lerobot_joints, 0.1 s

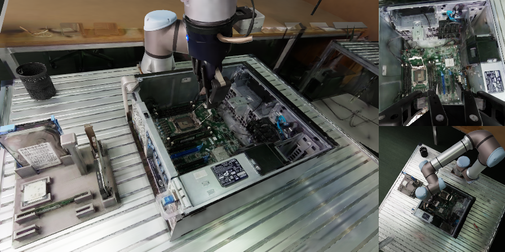R joints 59 -95 107 -97 -79 64, 456 -56 250, 1 23 -97, 99 -10 -1, 42. Camera 721 -275 515, -55 39 -73, 43 89 16
{"j1.pos": 59.0, "j2.pos": -95.3, "j3.pos": 107.1, "j4.pos": -97.2, "j5.pos": -78.9, "j6.pos": 64.5, "grip.pos": 48}

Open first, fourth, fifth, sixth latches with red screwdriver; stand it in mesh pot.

{"j1.pos": 69.8, "j2.pos": -97.2, "j3.pos": 109.1, "j4.pos": -100.7, "j5.pos": -81.9, "j6.pos": 77.7, "grip.pos": 48}
